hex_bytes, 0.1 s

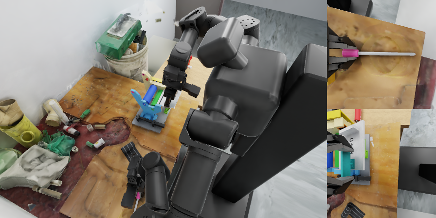R 27 836 635, -10 99 4, -36 0 -93, 59. L -118 1001 221, -1 97 -23, -98 3 20, 18. Camera 1028, 0 82 58, 100 0 0

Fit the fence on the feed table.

8107FB81D8037FB7F1D59800800800800800800FFF
